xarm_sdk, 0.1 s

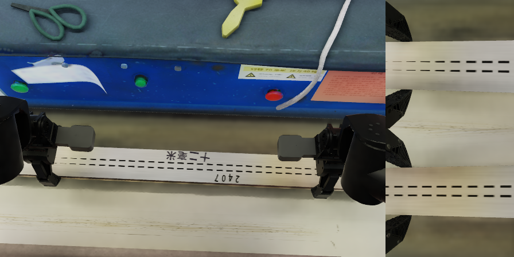R 414 -303 37, -1 0 -100, 100 -1 -1, 78. L 421 324 38, 0 0 -100, -100 1 0, 78. Camera 167 -14 950, 37 1 -93, 3 -100 0
right.set_servo_cartesian([413.8, -303.4, 36.6, -179.6, -0.2, 89.4])
right.set_gripper_position(700)
left.set_servo_cartesian([420.6, 324.3, 37.9, 179.7, 0.2, -90.4])
left.set_gripper_position(700)

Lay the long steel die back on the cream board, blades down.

right.set_servo_cartesian([384.0, -303.5, 41.1, -180.0, -0.2, 89.3])
right.set_gripper_position(337)
left.set_servo_cartesian([394.5, 324.5, 42.3, 180.3, 0.2, -90.7])
left.set_gripper_position(330)
